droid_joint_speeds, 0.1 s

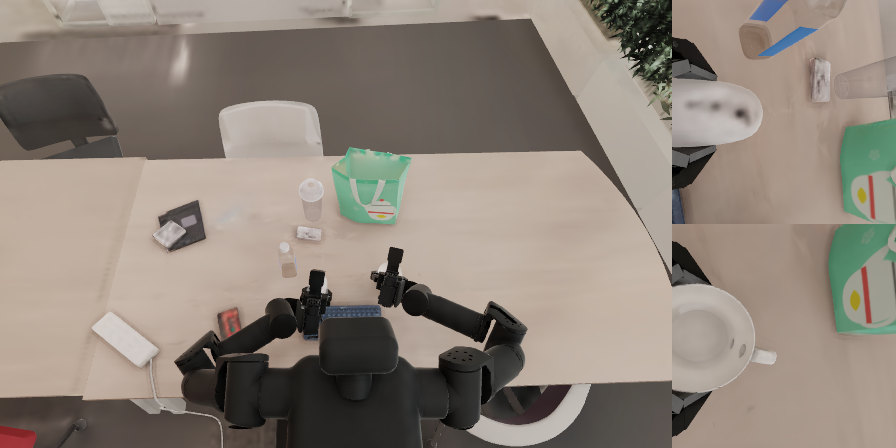R joints -39 -46 69 -113 -101 8 -77, 442 -160 85, 56 -13 -82, -23 -97 0, 84. L joints -17 42 -50 -126 79 35 70, 381 94 96, 66 -6 -75, -13 -99 -4, 59. Camera -124 45 1414, 51 -1 -86, 0 -100 1

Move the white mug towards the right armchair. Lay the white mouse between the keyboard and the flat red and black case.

[0.00, 0.00, 0.00, 0.00, 0.00, 0.00, 0.00, 0.60, -0.32, 1.03, -0.83, -0.33, -0.27, -0.47, -0.89, 0.83]
